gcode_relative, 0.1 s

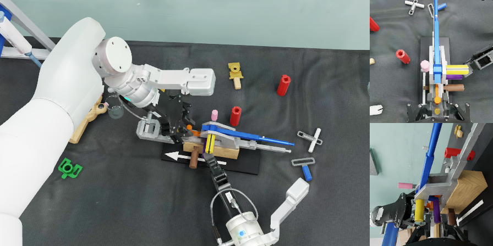R 496 20 80, 89 45 -8, -1 -16 -99, 18. L 557 73 102, -5 -57 -82, -100 9 0, 17. Camera 141 45 955, 45 4 -89, 8 -100 0

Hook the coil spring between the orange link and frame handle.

T1 G91 G1 X-6.1 Y-1.5 Z0.2 A0.0 B0.0 C0.0 S17.9
T2 G91 G1 X0.0 Y0.9 Z-0.8 A-1.2 B0.2 C0.0 S17.2
